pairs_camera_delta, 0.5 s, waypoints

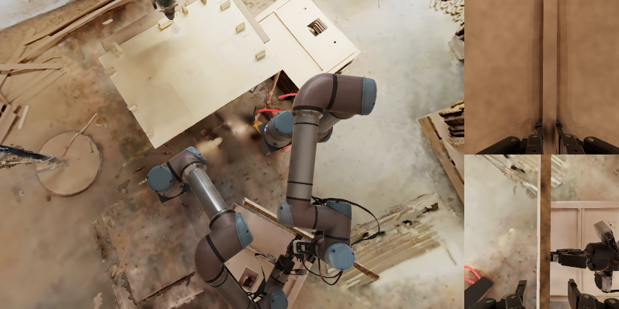R 310 337 1110, 0 15 99, -49 86 -13, 50. L 310 375 1304, 48 -87 9, -3 -12 -99, 17. Camera 1894, 0 -15 -99

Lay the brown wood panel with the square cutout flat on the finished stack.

R: position x=-39 y=+102 z=-97 rotation rx=+0.8 ry=-11.9 rz=+2.8 grip=-1 | L: position x=+0 y=+0 z=+0 grip=-17
